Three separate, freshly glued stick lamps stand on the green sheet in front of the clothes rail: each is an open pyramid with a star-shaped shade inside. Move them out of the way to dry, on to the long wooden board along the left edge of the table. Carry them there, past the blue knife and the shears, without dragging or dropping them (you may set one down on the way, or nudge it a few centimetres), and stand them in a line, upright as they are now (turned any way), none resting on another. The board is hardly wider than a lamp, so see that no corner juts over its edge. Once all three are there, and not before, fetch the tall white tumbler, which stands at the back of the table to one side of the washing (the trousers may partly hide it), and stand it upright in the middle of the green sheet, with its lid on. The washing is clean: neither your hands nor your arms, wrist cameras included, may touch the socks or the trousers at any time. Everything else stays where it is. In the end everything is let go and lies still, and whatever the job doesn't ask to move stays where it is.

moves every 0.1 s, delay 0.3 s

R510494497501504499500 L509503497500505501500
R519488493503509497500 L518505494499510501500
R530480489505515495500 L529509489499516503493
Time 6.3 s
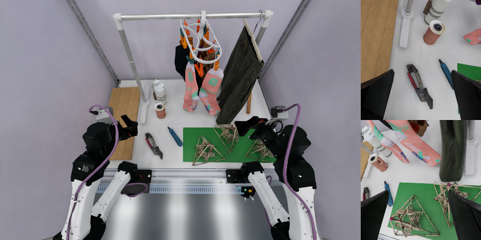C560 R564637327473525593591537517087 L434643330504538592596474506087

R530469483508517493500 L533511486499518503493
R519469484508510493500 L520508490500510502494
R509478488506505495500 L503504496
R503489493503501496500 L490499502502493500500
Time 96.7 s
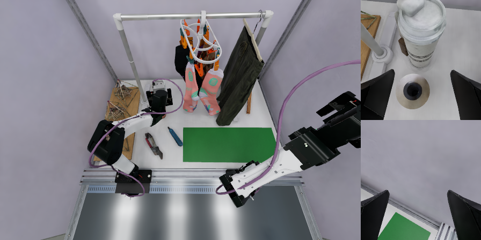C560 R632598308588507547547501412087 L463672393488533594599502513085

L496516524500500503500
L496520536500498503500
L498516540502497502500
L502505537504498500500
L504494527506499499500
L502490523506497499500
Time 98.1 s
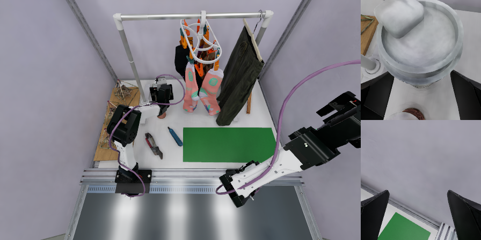C560 R632598308588507547547501412087 L461684411477535591597506523085

L495500506501493500500
L496500502501495500500
L497499500501497500500
L498499500
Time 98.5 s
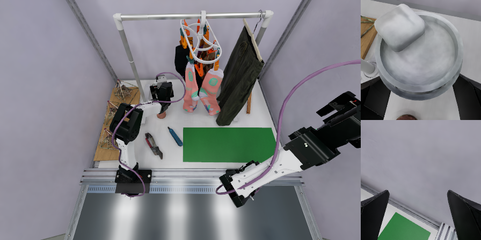C560 R632598308588507547547501412087 L461684415472533590596505528085

L498499500
L499499500
hold
hold
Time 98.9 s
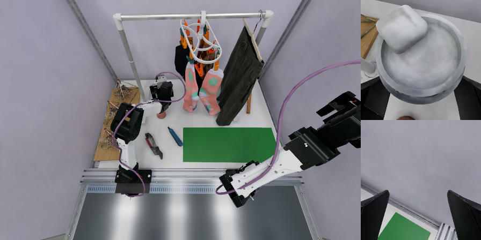C560 R632598308588507547547501412087 L460684415470533589595505530085

hold
hold
hold
L501498501500500500460
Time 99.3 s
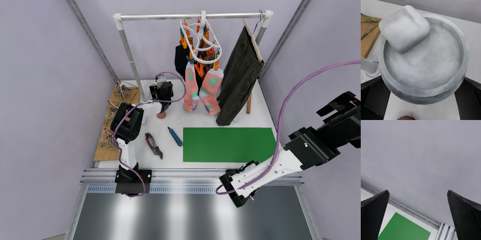C560 R632598308588507547547501412087 L460684415469533589595505531085

L501498501500500500460
L501498500500500500460
L501498500500500500460
L501488500500505500460
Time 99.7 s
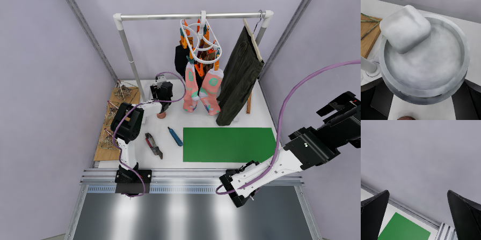C560 R632598308588507547547501412087 L460684415468533589595505532075

L501479500500510500460
L501464499500517500490
L499450496501522500490
L499430487502526500490
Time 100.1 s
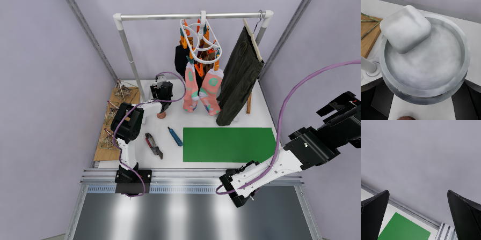C560 R632598308588507547547501412087 L460684415468533589595505532075

L500411480505528499490
L503418484508522498490
L504417482509522498490
L504423480508522498490
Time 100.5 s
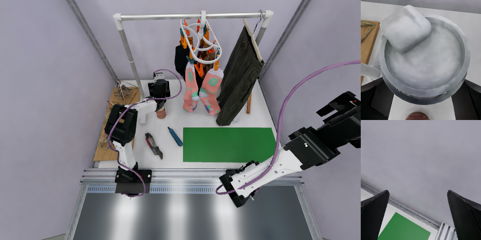C560 R632598308588507547547501412087 L458679413483540590599507515075

L504442484506518499490
L503448491508513499490
L506451498511508498490
L507454502512506498490
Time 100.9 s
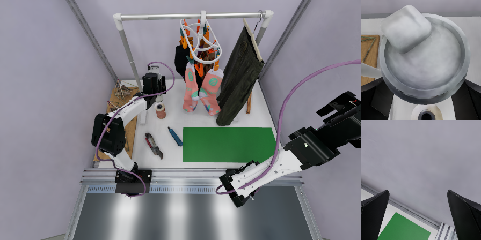C560 R632598308588507547547501412087 L458664409499540592600504500075

L505454503513505498490
L505453504514504498490
L504455503513503497490
L503460504512502497490
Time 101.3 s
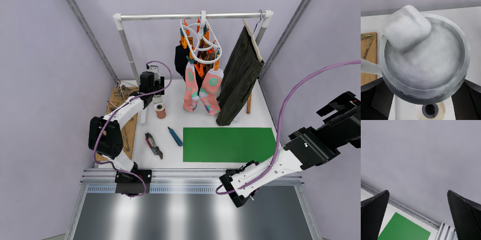C560 R632598308588507547547501412087 L457663405505545589600505492075

L502470505510501497490
L501485505506500498490
L500501504
L500509502
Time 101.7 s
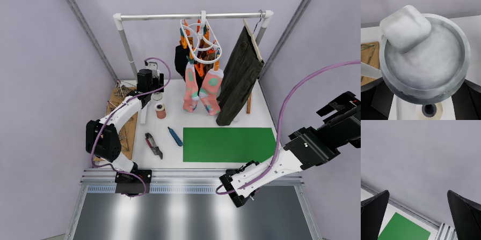C560 R632598308588507547547501412087 L458655405509539592599504489075

L500510501
L499510501
L499510501
L500510501
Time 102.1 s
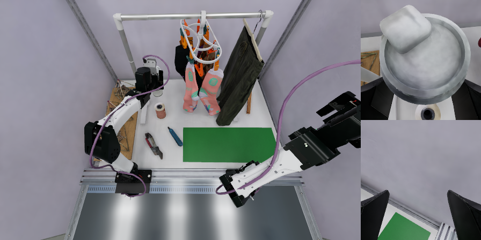C560 R632598308588507547547501412087 L459649406510532594599503489075

L500510501
L500510501
L500509501
L499507500
L499504500
L499502499
L499502499
L499502499
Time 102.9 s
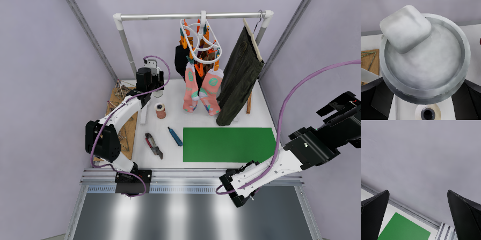C560 R632598308588507547547501412087 L459651407510533594599503488075

L499502499
L499502485500501500490
L500502471500503500490
L501501457500505500490
L503489448502507500490
L505477447504508499490
L508478459504508499490
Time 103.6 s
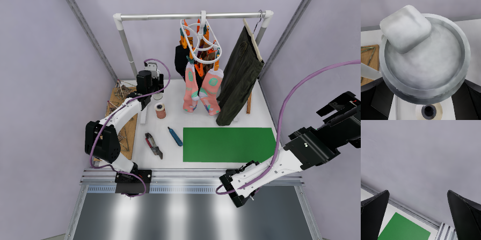C560 R632598308588507547547501412087 L458654405509535593599504489075

L509487459502509500490
L509500457499509501490
L510509449497511502490
L509506458497510502490
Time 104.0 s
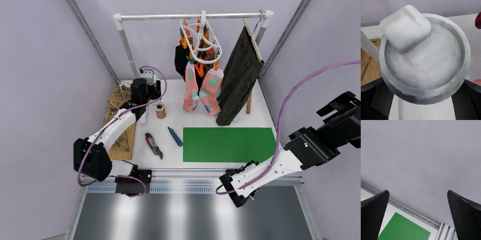C560 R632598308588507547547501412087 L457651391512533594599503486075

L512500458498511501490
L515500458499513502490
L519507451498515503490
L516509458497513503490
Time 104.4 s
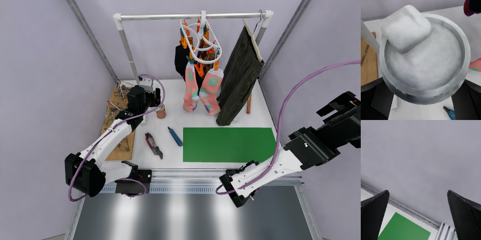C560 R632598308588507547547501412087 L458651379518532593598502480075

L520509461497515503490
L524511463497516503490
L530514458497519504490
L536515457497521504490
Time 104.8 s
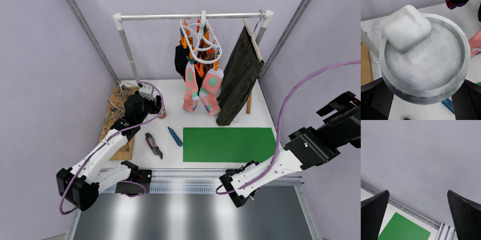C560 R632598308588507547547501412087 L462649367528530591595502470075

L539513460497522504490
L538512466498521503490
L540514471498520504490
L542515473498520504490
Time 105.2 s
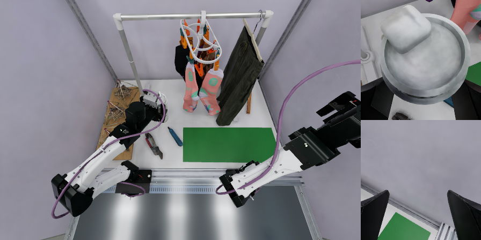C560 R632598308588507547547501412087 L469650358540530587591502458075

L546512476499520503490
L535510484500516502490
L536508486501515501490
L538504486502515500490
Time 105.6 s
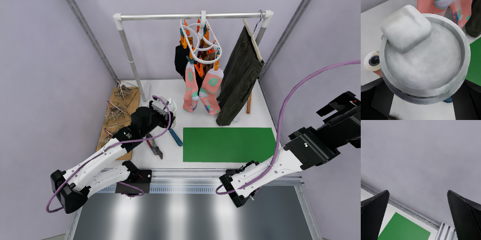C560 R632598308588507547547501412087 L480653349554532578582502442075

L547504484502517500490
L540504486502515500490
L540501487502514500490
L541495488503513498490
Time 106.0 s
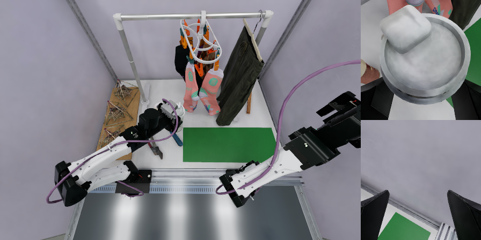C560 R632598308588507547547501412087 L492656345564534568572502431075

L549493487504514497490
L542490489504512497490
L543485491505512496490
L545482492505511495490
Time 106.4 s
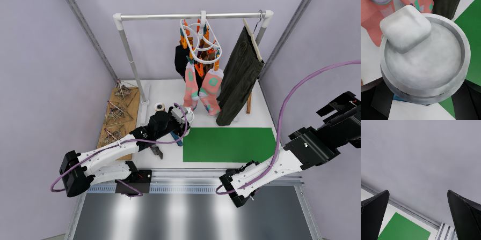C560 R632598308588507547547501412087 L502662340571538559563502423075

L553482490505513495490
L544484491505511495490
L543487491504510496490
L543487491504510496490
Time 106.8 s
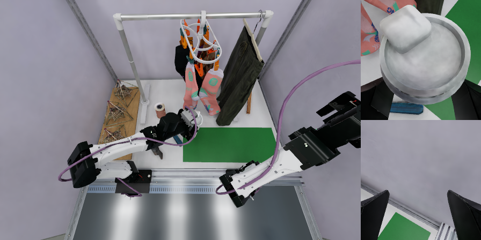C560 R632598308588507547547501412087 L513665338576539552556502417075

L552487490504511495490
L544486491504510495490
L543488491504509496490
L544488491504509496490
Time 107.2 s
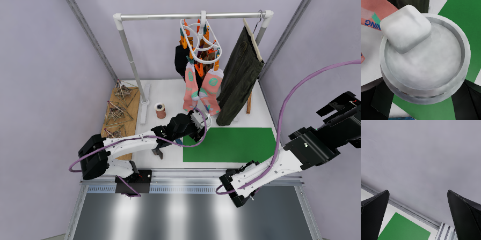C560 R632598308588507547547501412087 L525667335580539546550502413075

L553487491504509495490
L544487491504508495490
L543489491504508496490
L543489491503508496490
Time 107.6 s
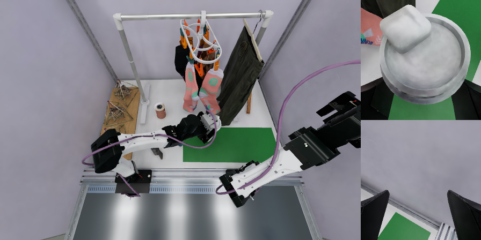C560 R632598308588507547547501412087 L534669334582539542545502411075

L552489491503508496490
L543489490503507496490
L542493488503508496490
L542494488503507497490
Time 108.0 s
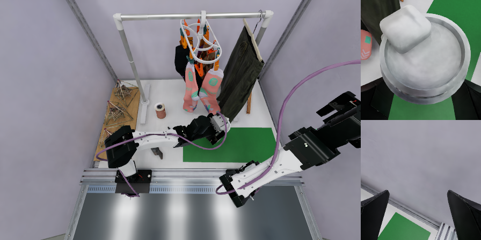C560 R632598308588507547547501412087 L548671333585538538540502408075

L548494490503507496490
L540491490503507496490
L528499490503506497490
L518503491502505497490
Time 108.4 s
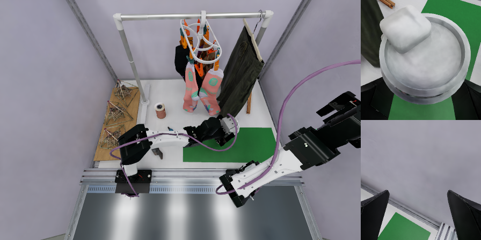C560 R632598308588507547547501412087 L559674331586537534536502407075

L517504494503504496490
L516502494503504496490
L514501493503504496490
L511498492503504496490
